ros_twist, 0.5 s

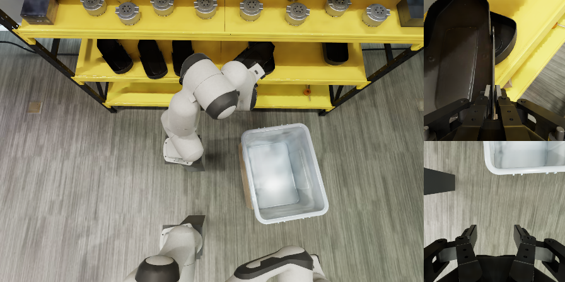R 445 -294 691, -1 0 -100, 100 9 -1, 50. L 356 636 545, 27 55 -79, 62 -73 -29, 6. Camera 125 4 1648, 0 23 -97, 100 -2 0

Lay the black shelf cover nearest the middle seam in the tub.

right_twist: {linear: {x: 0.000, y: 0.000, z: 0.000}, angular: {x: 0.00, y: 0.00, z: 0.00}}
right_gripper: {position: 0.050}
left_twist: {linear: {x: 0.070, y: -0.127, z: -0.009}, angular: {x: 0.00, y: 0.17, z: -0.45}}
left_gripper: {position: 0.000}
